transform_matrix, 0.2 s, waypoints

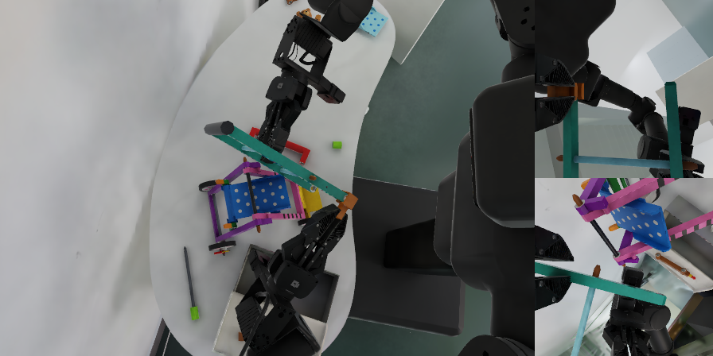R 373 -39 306, 16 96 -23, -62 28 74, 18. L 230 51 350, -41 -88 25, 82 -24 52, 13. Camera 329 160 963, 5 -23 -97, -98 -21 0
right matrix: -0.771 -0.616 0.159 0.373 -0.022 0.276 0.961 -0.039 -0.636 0.738 -0.226 0.306; gripper: 0.018
left matrix: 0.395 0.821 -0.411 0.230 -0.418 -0.238 -0.877 0.051 -0.818 0.519 0.250 0.350; gripper: 0.013

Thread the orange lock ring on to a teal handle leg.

right matrix: -0.781 -0.613 0.119 0.357 -0.042 0.242 0.969 -0.032 -0.623 0.752 -0.214 0.308; gripper: 0.000
left matrix: 0.388 0.834 -0.393 0.242 -0.415 -0.223 -0.882 0.049 -0.823 0.505 0.260 0.355; gripper: 0.000
